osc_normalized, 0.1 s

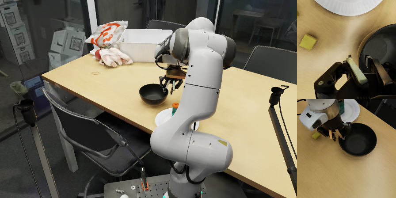R 648 -68 58, 1 19 -98, 4 98 19, 39. Camera -515 197 842, 81 -11 -57, -13 -99 -1

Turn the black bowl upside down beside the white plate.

[0.000, 0.001, 0.002, 0.000, 0.000, 0.000, 1.00]
